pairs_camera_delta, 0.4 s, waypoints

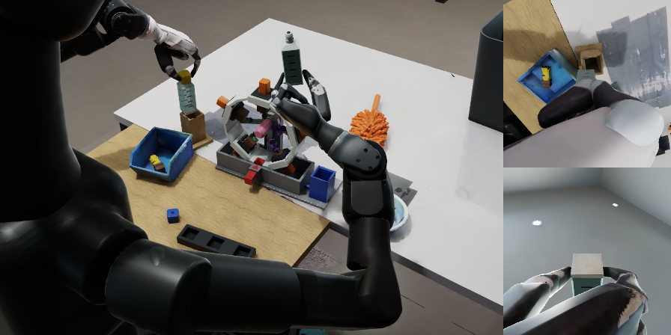R 77 -170 919, -2 -90 44, -99 9 14, 32, tips -14 87 168, -12 133 175, -20 99 121, -39 101 117, -57 106 111. L -157 -215 1193, 11 81 57, 86 -37 36, 24, tips 8 101 163, 7 147 175, 24 114 117, 31 107 108, 55 106 110. Camera 834, -2 -76 -65

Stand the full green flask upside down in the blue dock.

R: rotation rx=-0.1 ry=-0.1 rz=+0.1 grip=-32 thumb thumb_x=+0 thumb_y=+0 thumb_z=+0 index index_x=+0 index_y=+0 index_z=+0 little little_x=+0 little_y=+0 little_z=+0 | L: position x=+2 y=-21 z=+21 rotation rx=-4.3 ry=-4.3 rz=-8.0 grip=-24 thumb thumb_x=+0 thumb_y=+0 thumb_z=+0 index index_x=+0 index_y=+0 index_z=+0 little little_x=+0 little_y=+0 little_z=+0
